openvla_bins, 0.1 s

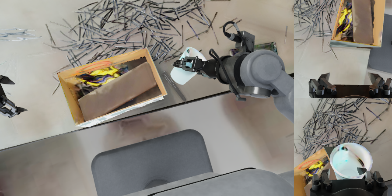R 104 -90 1053, -53 -9 84, 82 22 54, 63. L -357 -3 1003, 28 12 95, 48 84 -24, 87. Camera 1199, 0 -16 -99

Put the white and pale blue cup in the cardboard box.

122 129 127 124 126 130 63 128 128 128 128 128 128 255
